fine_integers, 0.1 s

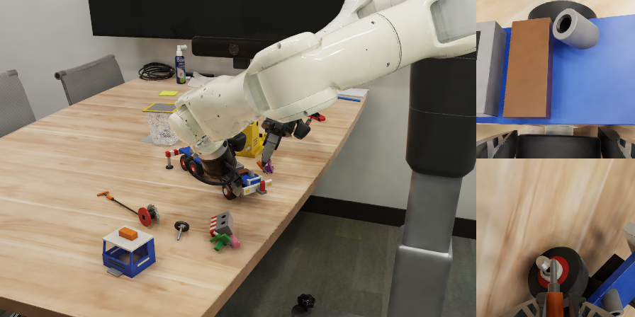R 388 -9 67, 16 60 -79, -34 78 53, 9. L 436 90 29, -9 -51 -86, -82 53 -23, 46. Camera 47 1043 529, 33 -86 -38, -93 -36 -1
38781,-896,6652,-4051,27171,8764,882,43598,9008,2931,12507,-24508,6090,4629

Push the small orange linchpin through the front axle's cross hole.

38200,-363,7283,-6175,24967,8354,0,43620,9002,2943,12534,-24513,6083,3376
